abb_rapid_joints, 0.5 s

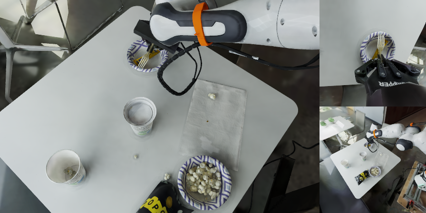R joints 2 68 -18 -59 33 136 57, 830 -96 51, 27 11 -96, 95 13 28, 9. Camera 503 401 765, 23 -39 -89, -86 -51 1
MoveAbsJ [2.4,68.2,-17.7,-58.9,33.2,136.1,56.5], vmax, fine, tool0;
g_MoveTo 8.9;

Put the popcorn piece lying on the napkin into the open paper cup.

MoveAbsJ [2.3,68.4,-18.1,-56.9,32.8,133.5,58.2], vmax, fine, tool0;
g_MoveTo 25.9;
